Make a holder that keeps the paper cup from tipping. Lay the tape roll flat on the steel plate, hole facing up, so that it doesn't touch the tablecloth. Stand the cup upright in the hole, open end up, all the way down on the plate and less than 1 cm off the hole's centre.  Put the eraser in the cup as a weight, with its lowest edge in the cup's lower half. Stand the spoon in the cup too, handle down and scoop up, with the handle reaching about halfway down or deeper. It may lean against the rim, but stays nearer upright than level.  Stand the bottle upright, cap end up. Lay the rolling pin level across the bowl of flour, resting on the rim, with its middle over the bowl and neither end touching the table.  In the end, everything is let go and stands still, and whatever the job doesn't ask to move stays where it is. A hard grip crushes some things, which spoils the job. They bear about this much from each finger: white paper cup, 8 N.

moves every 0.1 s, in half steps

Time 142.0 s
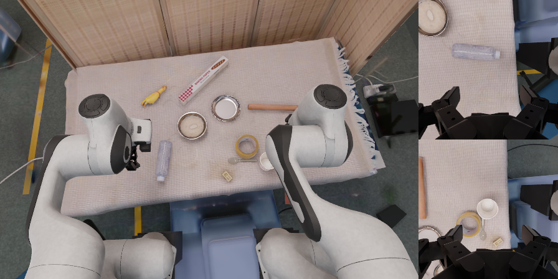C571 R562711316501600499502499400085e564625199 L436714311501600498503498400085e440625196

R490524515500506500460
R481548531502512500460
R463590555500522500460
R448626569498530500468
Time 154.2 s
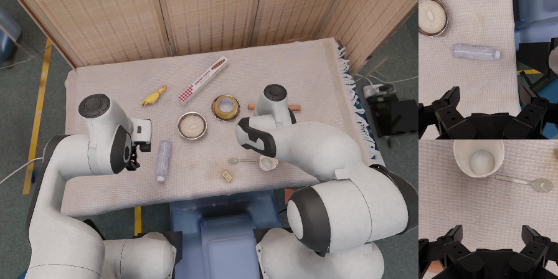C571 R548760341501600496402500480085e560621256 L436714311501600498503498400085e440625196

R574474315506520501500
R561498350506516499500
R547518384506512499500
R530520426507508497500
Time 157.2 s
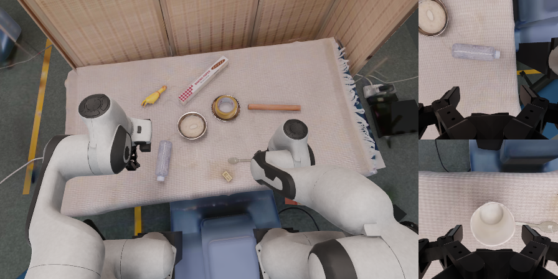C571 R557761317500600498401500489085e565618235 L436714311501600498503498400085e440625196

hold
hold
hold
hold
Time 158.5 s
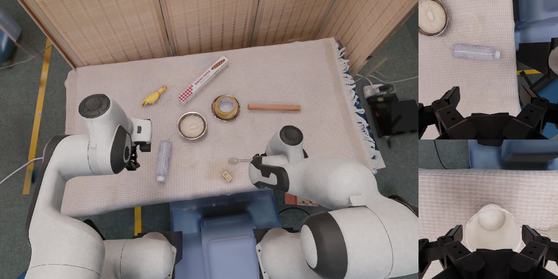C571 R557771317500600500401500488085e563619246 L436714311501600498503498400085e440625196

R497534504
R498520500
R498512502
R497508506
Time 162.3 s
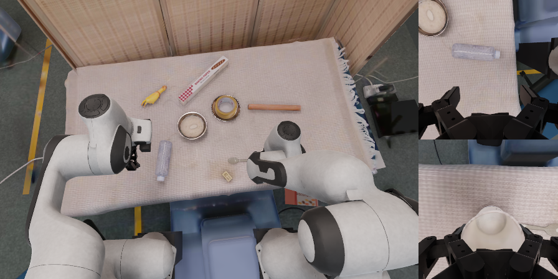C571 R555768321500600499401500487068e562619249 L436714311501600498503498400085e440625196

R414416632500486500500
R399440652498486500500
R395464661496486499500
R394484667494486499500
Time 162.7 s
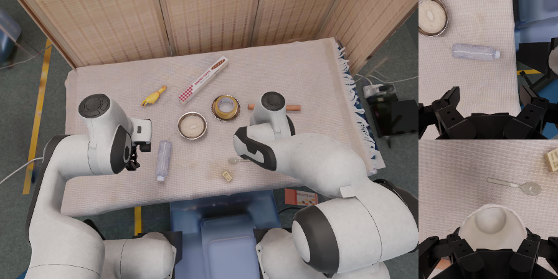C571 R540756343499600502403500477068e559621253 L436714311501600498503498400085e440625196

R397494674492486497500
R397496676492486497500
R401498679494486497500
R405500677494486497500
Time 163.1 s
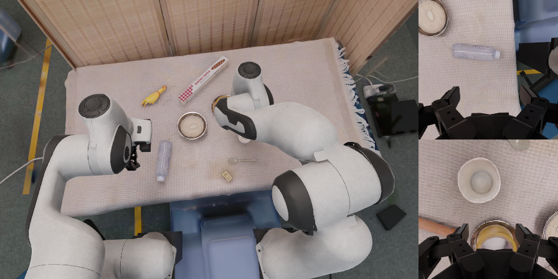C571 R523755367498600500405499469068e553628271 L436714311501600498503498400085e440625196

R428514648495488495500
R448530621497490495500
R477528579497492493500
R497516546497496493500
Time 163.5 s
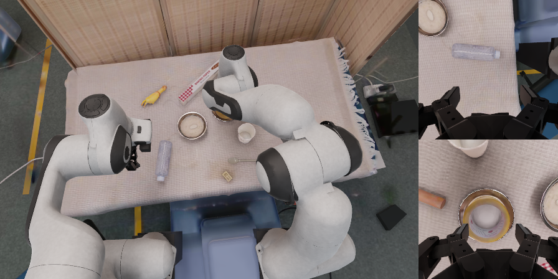C571 R513759382498600499407498464068e548637284 L436714311501600498503498400085e440625196

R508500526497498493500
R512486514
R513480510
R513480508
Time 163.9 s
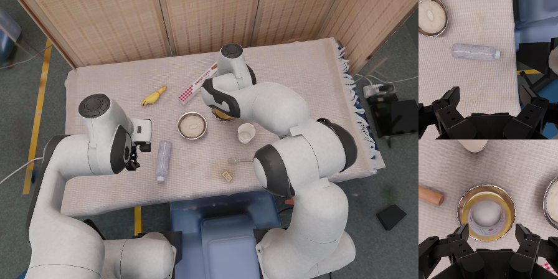C571 R513760384498600499407498464068e548639287 L436714311501600498503498400085e440625196

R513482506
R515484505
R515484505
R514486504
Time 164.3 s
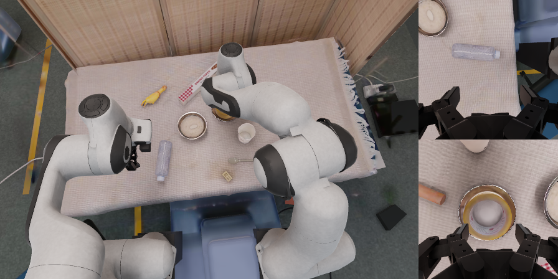C571 R513760384499600498407499463068e548639287 L436714311501600498503498400085e440625196

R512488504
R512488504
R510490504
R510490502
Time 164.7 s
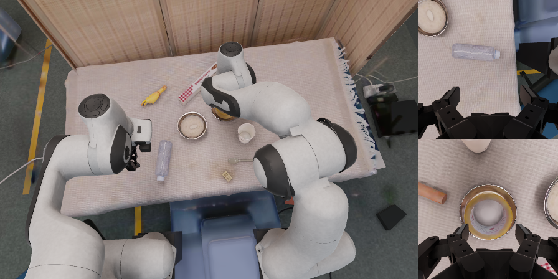C571 R513759384500600498407499463068e548639287 L436714311501600498503498400085e440625196

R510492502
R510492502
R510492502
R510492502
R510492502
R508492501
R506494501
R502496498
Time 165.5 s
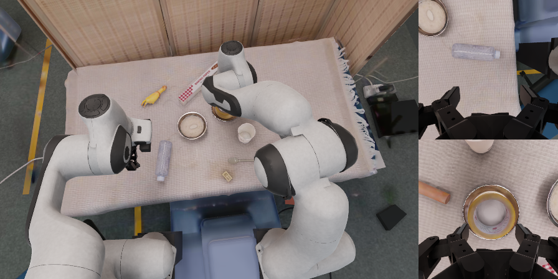C571 R515759385501600498407500463068e548639287 L436714311501600498503498400085e440625196

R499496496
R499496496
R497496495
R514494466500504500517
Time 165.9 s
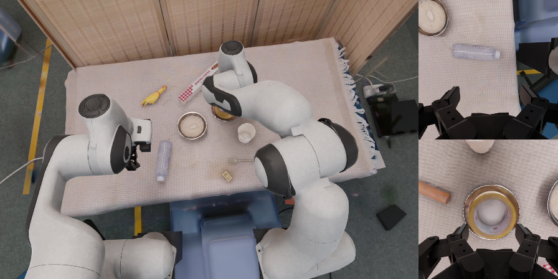C571 R515759385501600498407500463069e549639286 L436714311501600498503498400085e440625196

R532492438500506500517
R560488388500508500514
R581482351502510502505
R592484328504512503500
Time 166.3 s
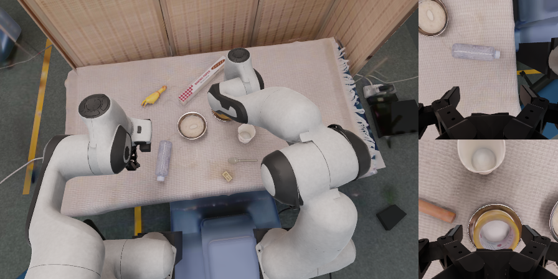C571 R523758373502600496406501466085e551633280 L436714311501600498503498400085e440625196

R596488315506514503500
R578506342508512503500
R559526372507510505500
R533524418507508505500
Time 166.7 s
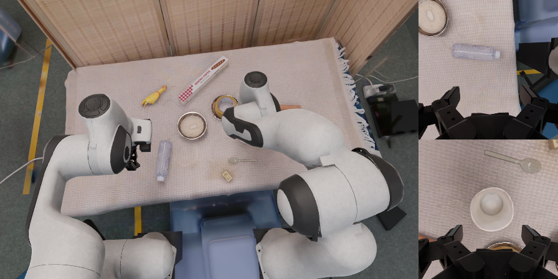C571 R534760353503600496405501469085e556625266 L436714311501600498503498400085e440625196

R515518454505506505500
R503506478505506505500
R499500492505504505500
R499498494505504505500
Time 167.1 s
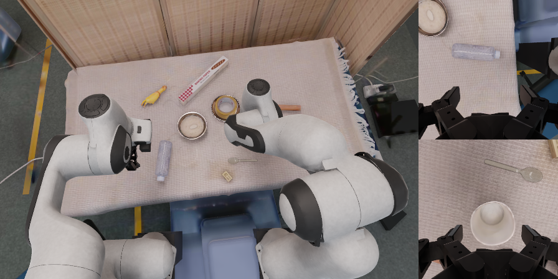C571 R535761350503600496405501470085e557624264 L436714311501600498503498400085e440625196

R499498494505504505500
R499500494505504505500
R499500494505504505500
R499500494505504505500
R499500492503504505500
R499500492503504505500
R501500492503504505500
R501500494
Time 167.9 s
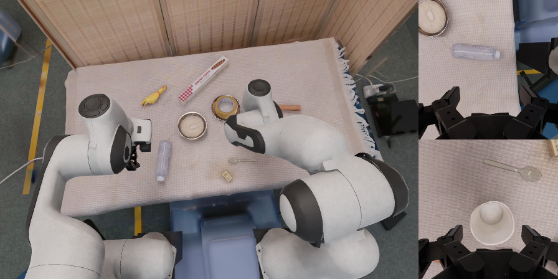C571 R535761349502600497404501471085e557624264 L436714311501600498503498400085e440625196

R501500494
R501500494
R501500494
R501500496
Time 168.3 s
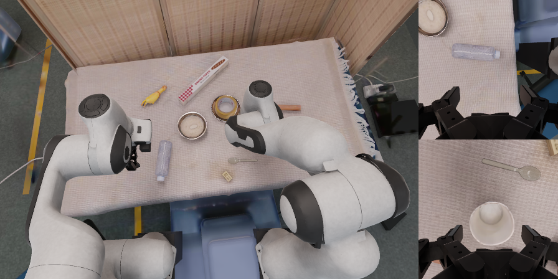C571 R535761349501600498404500472085e557624263 L436714311501600498503498400085e440625196

hold
hold
hold
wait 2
R498516502
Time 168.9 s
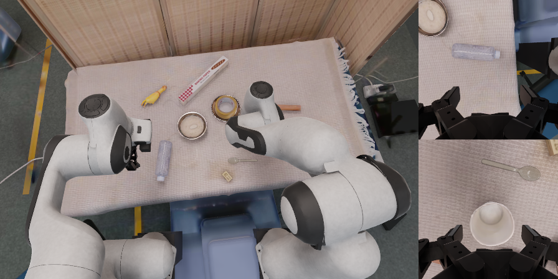C571 R536761349500600499404500473085e557623263 L436714311501600498503498400085e440625196

R498532502
R495546503
R495560505
R495564507
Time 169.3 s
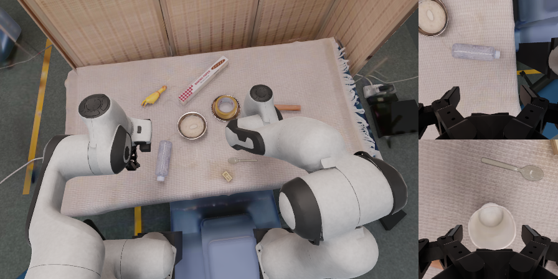C571 R535765349500600499404500472085e556624265 L436714311501600498503498400085e440625196

R496564510
R496556510
R496546510
R497532506
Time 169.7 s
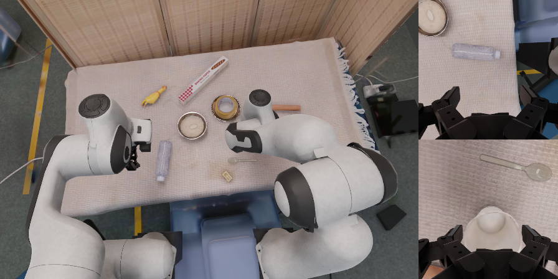C571 R536772348500600499404499473085e555627270 L436714311501600498503498400085e440625196

R495520503
R495512503
R495508503
R497508504
R497508504
R497508504
R497508504
R497508504
R497508504
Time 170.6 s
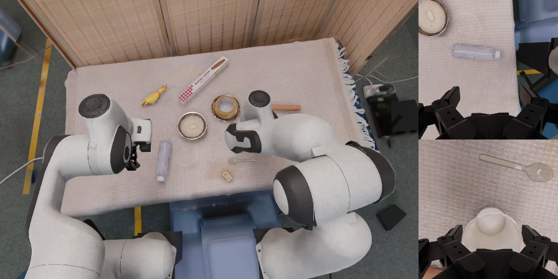C571 R535773348500600499404499472085e555627271 L436714311501600498503498400085e440625196

R497508504
R499508506
R499504506
R499502506
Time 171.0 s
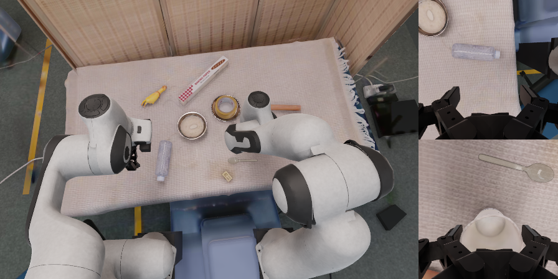C571 R535774348500600498404500472085e555628272 L436714311501600498503498400085e440625196

R499500508
R499498508
R499498506
R501498506
R501498506
R501498506
R499498506
R499498506
R499500504
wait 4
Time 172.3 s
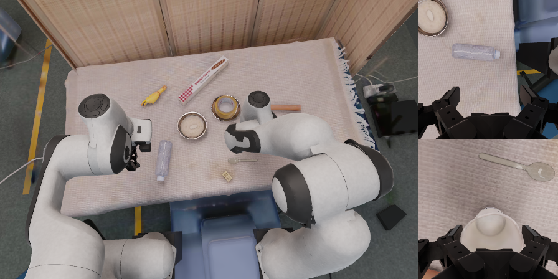C571 R535774348500600499404500472085e555628272 L436714311501600498503498400085e440625196

R499498504500500498483
R500498502500500498483
R500500502500500498486
hold
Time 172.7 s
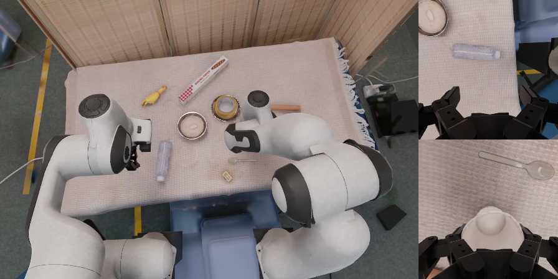C571 R535774348500600499404500472068e555628272 L436714311501600498503498400085e440625196

hold
hold
hold
hold
hold
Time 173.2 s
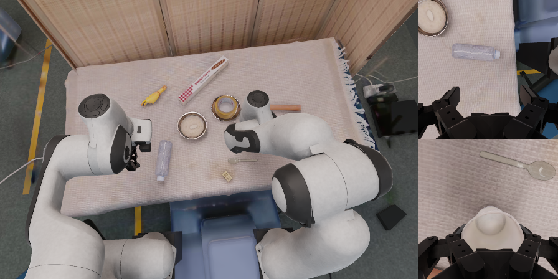C571 R535774349500600499404500471068e555628272 L436714311501600498503498400085e440625196

hold
hold
R498466500
R498432502
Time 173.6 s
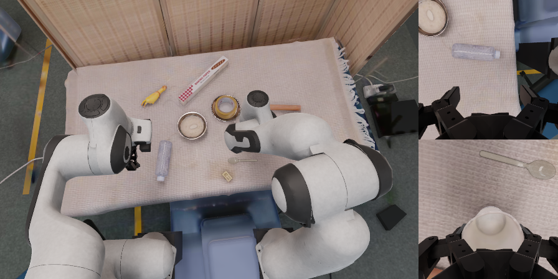C571 R535773349501600499404500472068e555628271 L436714311501600498503498400085e440625196

R483394528498498500500
R470362550498496500500
R443376590500492502500
R424404620500490502500
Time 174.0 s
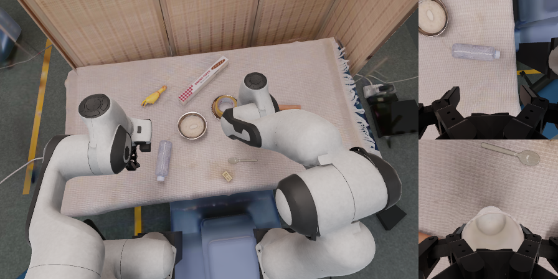C571 R531757359501600500405501470068e555626268 L436714311501600498503498400085e440625196

R411454638498488502500
R405496649496488501500
R419534629494488501500
R437556605492490499500
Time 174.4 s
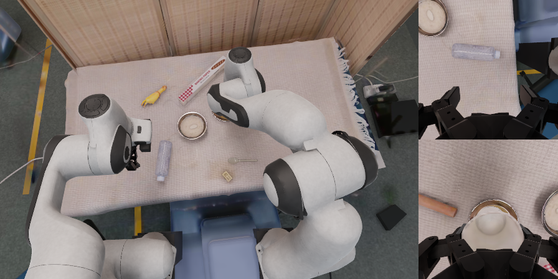C571 R520752376500600501406501466068e551631276 L436714311501600498503498400085e440625196

R461548565494494499500
R478528537494496501500
R487504516
R493486507
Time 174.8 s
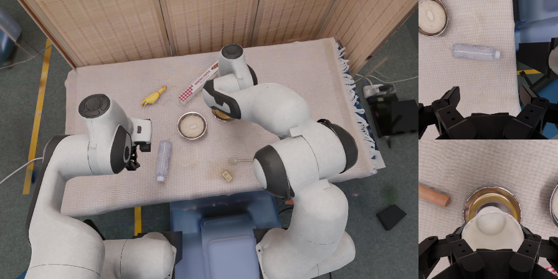C571 R515760384501600500406501465068e548639286 L436714311501600498503498400085e440625196

R494480501
R494482499
R497486495
R497488495
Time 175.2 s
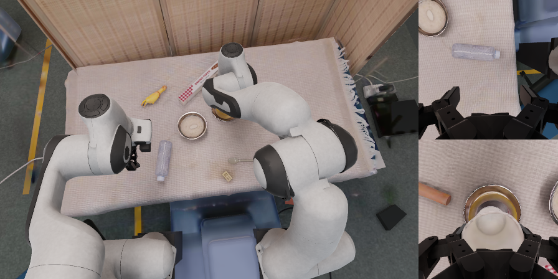C571 R515760385501600500406501465068e548639286 L436714311501600498503498400085e440625196

R497488495
R497488495
R497488495
R497488495
R495488495
R497490495
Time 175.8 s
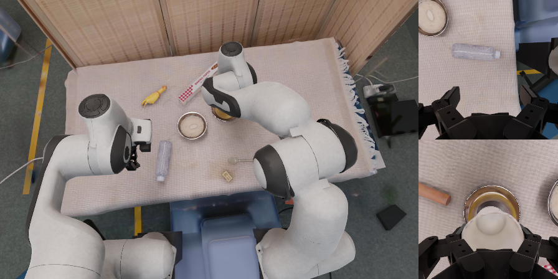C571 R515759385502600499407501464068e548639286 L436714311501600498503498400085e440625196

R499492496
R501494496
R501494496
R501494496
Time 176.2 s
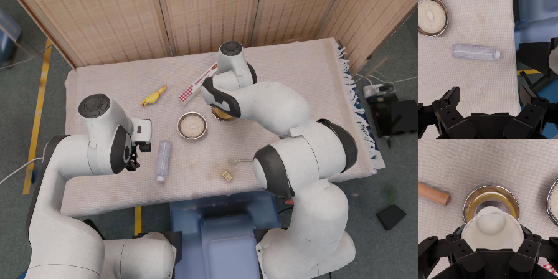C571 R515759385501600498407501464068e548639286 L436714311501600498503498400085e440625196

R501494496
R501496496
R499496496
R499498496
